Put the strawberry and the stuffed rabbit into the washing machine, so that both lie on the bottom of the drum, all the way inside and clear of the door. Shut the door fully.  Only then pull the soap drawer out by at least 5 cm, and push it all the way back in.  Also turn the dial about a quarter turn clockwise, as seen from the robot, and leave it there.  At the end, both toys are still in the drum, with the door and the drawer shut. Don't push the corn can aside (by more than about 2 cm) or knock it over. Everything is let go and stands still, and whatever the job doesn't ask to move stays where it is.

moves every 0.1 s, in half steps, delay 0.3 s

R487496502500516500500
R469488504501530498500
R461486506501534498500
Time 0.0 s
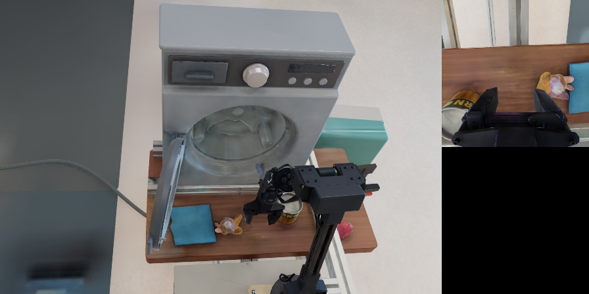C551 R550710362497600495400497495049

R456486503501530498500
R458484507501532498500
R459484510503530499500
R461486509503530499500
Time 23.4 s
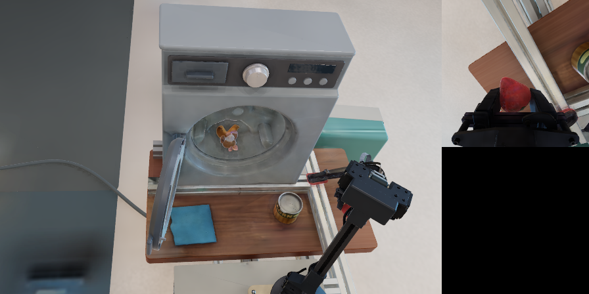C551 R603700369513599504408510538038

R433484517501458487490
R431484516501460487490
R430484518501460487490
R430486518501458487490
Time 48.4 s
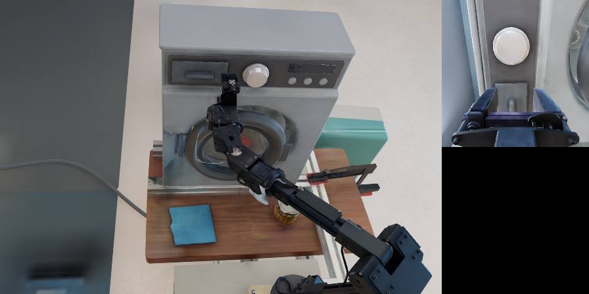C551 R522621386491502600500600498048

R527502502
R532504506
R516502508
R503504511
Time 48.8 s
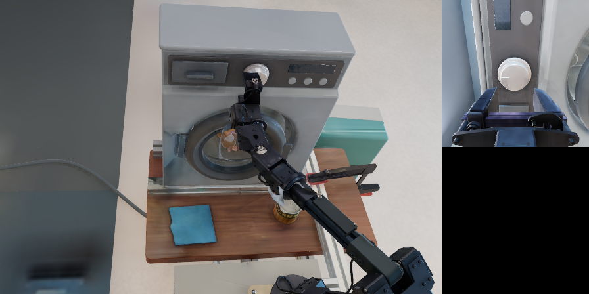C551 R531620387492502600502600498048

R495506511
R491506511
R492504509
R491502511
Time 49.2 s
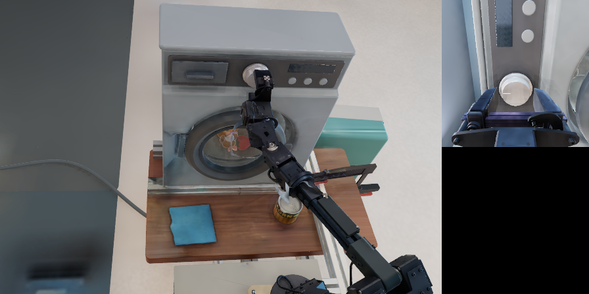C551 R534620388493501600501600499048

R491502511
R489504510
R491504504
R491502499
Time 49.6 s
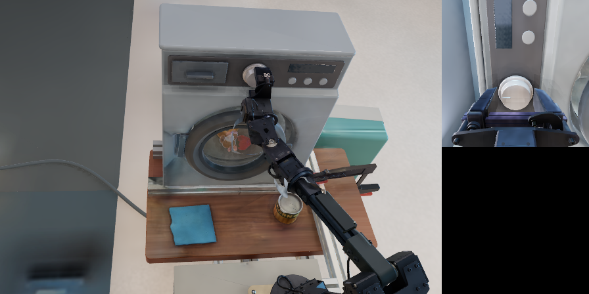C551 R534620391493501600501600499048

R491502499
R491502499
R490502496
R492502497
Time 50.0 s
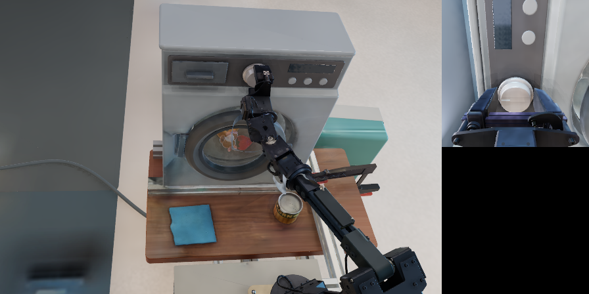C551 R534620392493501600501600499048

R494502499
R497502498
hold
hold
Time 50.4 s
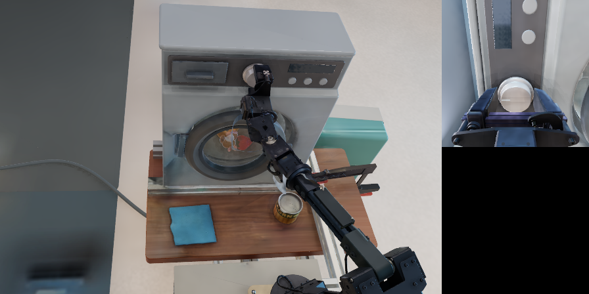C551 R534620392493501600500600499048

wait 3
R500502500499500502460
R500502500500500500460
R500500500500500500460
R500500500500500500460
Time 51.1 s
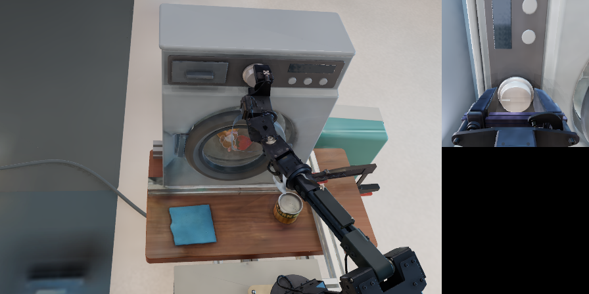C551 R534620392493501600500600499047

R500502500500500500460
R500502500496500545490
R500500500493500587490
R500498500491500601490
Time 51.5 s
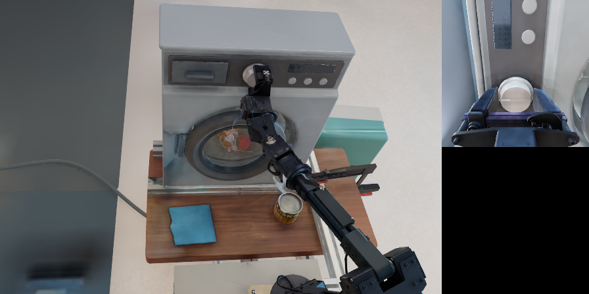C551 R534620392493501600500600499047

R500498500491500605490
R500498500492500608490
R500496500492502608490
R502496501492502603490
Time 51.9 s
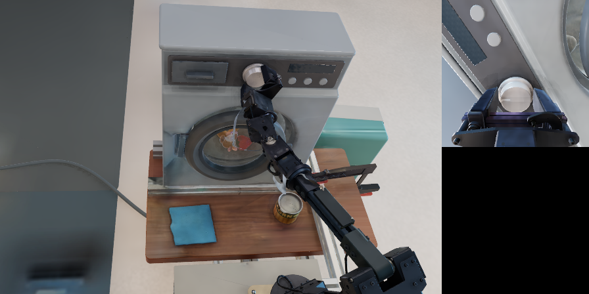C551 R534620392492502600441580494047

R500496500491500601490
R500496500496500556490
R503496499502502513490
R502496501
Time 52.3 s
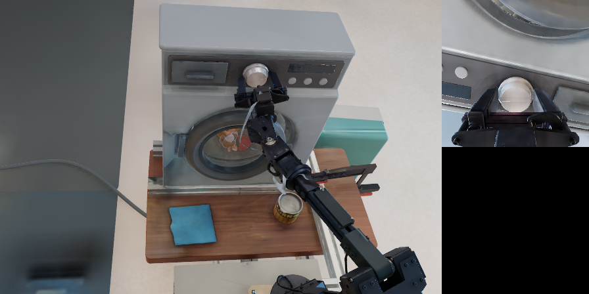C551 R533620392491502600401504491047

R502496501
hold
R503496499
R504498500
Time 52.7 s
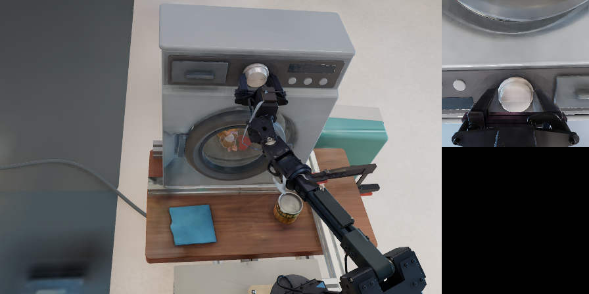C551 R533620392491502600400498491046

R503496499
hold
R500498500500500500514
hold
hold
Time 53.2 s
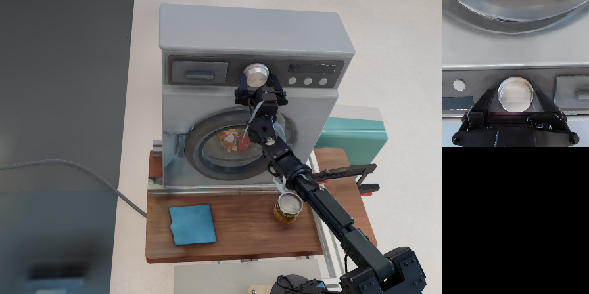C551 R533620392491502600400498491046

hold
hold
hold
R502500482
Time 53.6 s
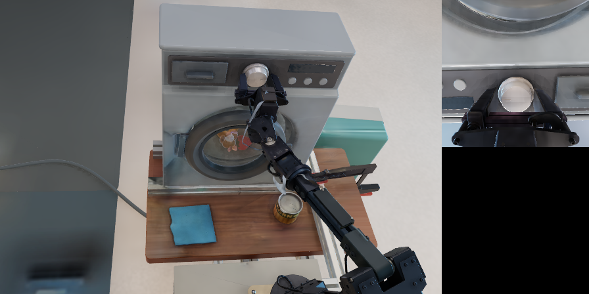C551 R533620392491502600400498491048

R503502469
R502508466
R500506467
R501506472
R500504477
R499506478
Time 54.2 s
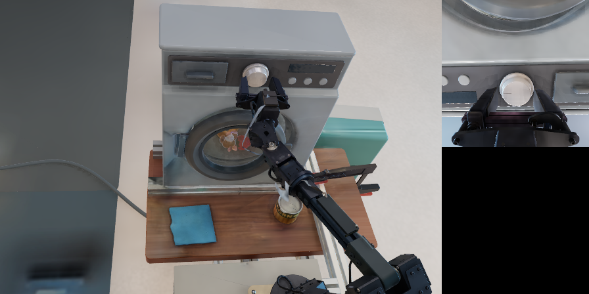C551 R534620388492501600400498492048

R501504479
R500508481
R502506482
R498506487
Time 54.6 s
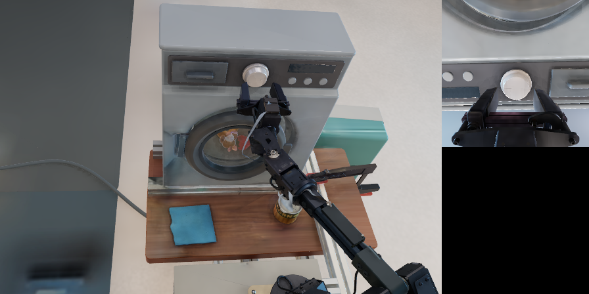C551 R534620384491501600400498491048

R499504490
R500506496
R500506496
R499508497
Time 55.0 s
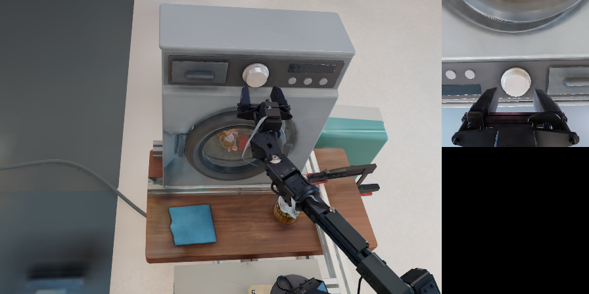C551 R534620382491501600400498491048

R500506496
R499504497
hold
hold
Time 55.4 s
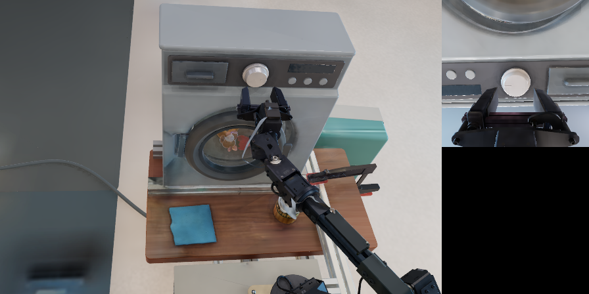C551 R534620382491502600400498491048

hold
hold
hold
hold
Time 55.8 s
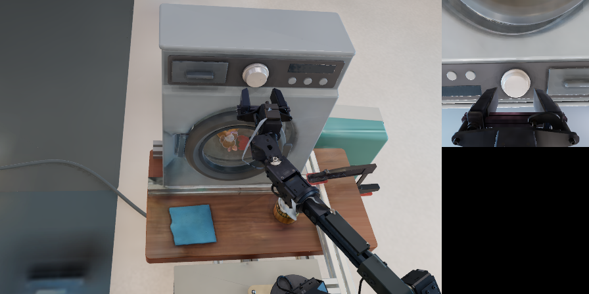C551 R534620382491502600400498491048

hold
hold
hold
hold
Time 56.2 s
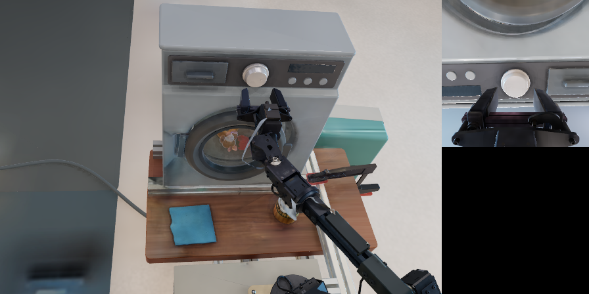C551 R534620382491502600400498491048

hold
hold
hold
hold
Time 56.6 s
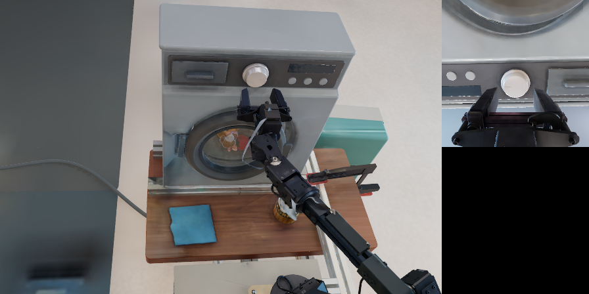C551 R534620382491502600400498491048

done
